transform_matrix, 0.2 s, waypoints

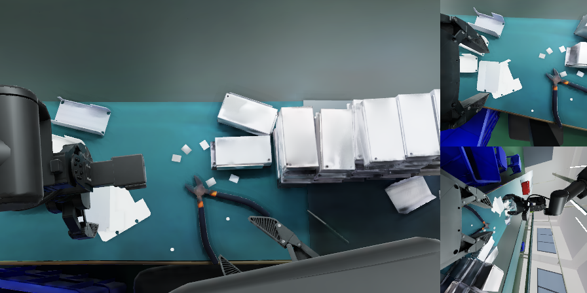R 167 3 117, 68 69 -25, 71 -70 0, 69. L 267 252 21, 0 0 -100, -100 -3 0, 107. Camera 148 35 836, 22 -2 -97, -11 -99 0
right matrix: 0.175 0.713 0.679 0.167 0.180 -0.701 0.690 0.003 0.968 0.001 -0.251 0.117; gripper: 0.069
left matrix: 0.035 -0.999 -0.003 0.267 -0.999 -0.035 0.000 0.252 0.000 0.003 -1.000 0.021; gripper: 0.107

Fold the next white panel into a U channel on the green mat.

right matrix: 0.181 0.711 0.679 0.167 0.181 -0.703 0.688 0.003 0.967 -0.001 -0.256 0.117; gripper: 0.070
left matrix: -0.046 -0.999 -0.002 0.257 -0.999 0.046 0.000 0.250 0.000 0.002 -1.000 0.019
